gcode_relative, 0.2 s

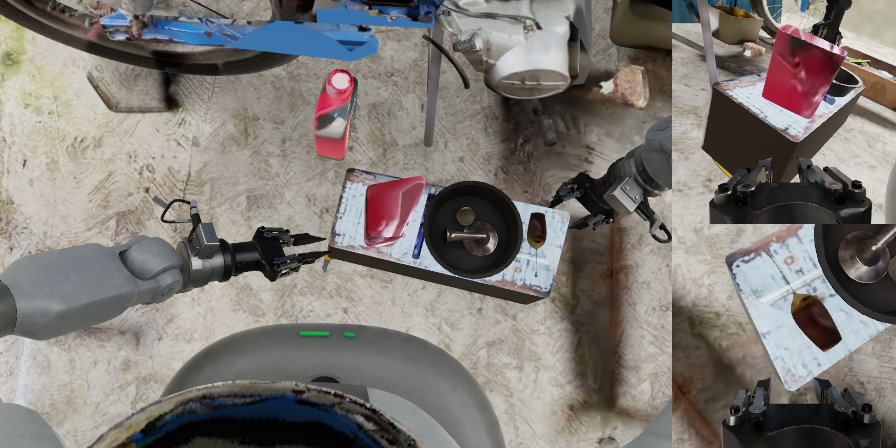R 433 -380 94, -8 25 -97, 63 76 14, 45. L 348 29 103, 27 -85 -45, -85 -43 29, 26. Camera 115 -12 1264, 23 2 -97, 7 -100 0

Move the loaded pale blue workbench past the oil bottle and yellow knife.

T1 G91 G1 X-3.3 Y6.4 Z0.0 A0.1 B0.1 C0.1 S45.1
T2 G91 G1 X3.1 Y-5.8 Z1.2 A-0.2 B0.0 C-0.1 S24.9
